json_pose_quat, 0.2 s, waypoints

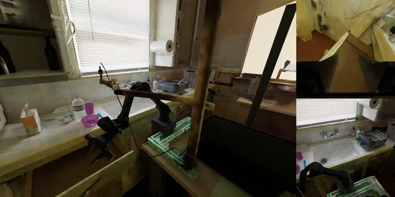R 18 552 149, -12 86 -49, 83 36 43, 47. Camera -508 616 643, 70 -62 -35, -66 -75 1
{"arm": {"position": [0.018, 0.552, 0.149], "rotation": [0.282, -0.382, -0.774, -0.418], "gripper": 0.047}}

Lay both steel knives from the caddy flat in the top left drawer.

{"arm": {"position": [0.111, 0.497, 0.186], "rotation": [0.281, -0.491, -0.706, -0.426]}}
